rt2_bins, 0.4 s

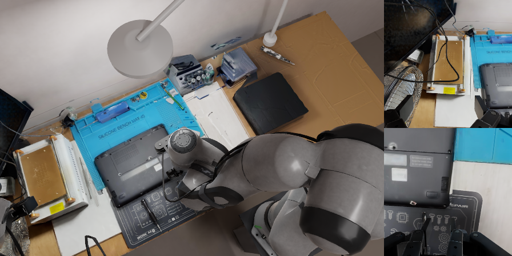R 295 -99 75, 1 0 -100, 10 -100 0, 30. L 344 357 369, 45 -2 -89, -1 -100 2, 88. Camera 63 -7 1201, 30 -15 -94, -45 -89 0

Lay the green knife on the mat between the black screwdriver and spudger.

0 168 110 130 128 127 133 169 128 128 128 128 128 128 0
